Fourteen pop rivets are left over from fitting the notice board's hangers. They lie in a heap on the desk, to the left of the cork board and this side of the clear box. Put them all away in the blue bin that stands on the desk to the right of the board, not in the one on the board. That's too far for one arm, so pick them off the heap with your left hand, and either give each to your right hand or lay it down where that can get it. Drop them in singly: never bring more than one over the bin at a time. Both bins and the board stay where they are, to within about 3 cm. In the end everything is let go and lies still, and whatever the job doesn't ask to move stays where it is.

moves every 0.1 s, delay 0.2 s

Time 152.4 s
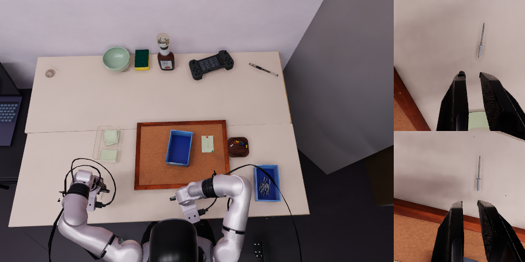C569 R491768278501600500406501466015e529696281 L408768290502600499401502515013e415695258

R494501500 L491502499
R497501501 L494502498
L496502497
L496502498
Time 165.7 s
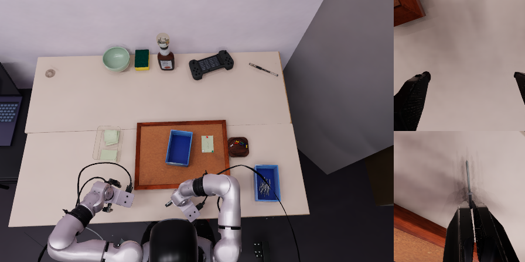C569 R486777279500600502422501438003e522703283 L422765280500600498476498403081e409695244

R500480495
R500491496
R500498497
hold
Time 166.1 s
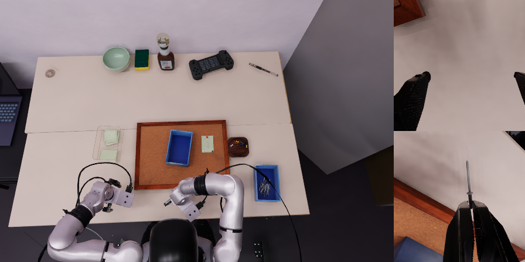C569 R486768279500600501422501437003e523697282 L422765280500600498476498403081e409695244

hold
hold
R514497503501504499497
R527496506501508499497
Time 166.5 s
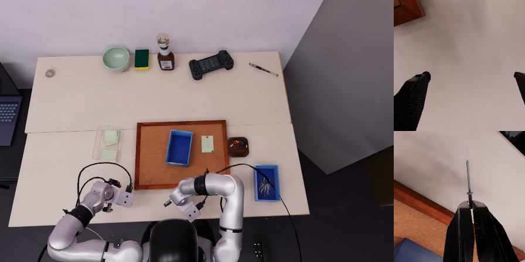C569 R486768278500600500422500437003e525696281 L422765280500600498476498403081e409695244

R538496507502509498497
R541498507502508498497
R541498507502507498497
R541498506502507497497
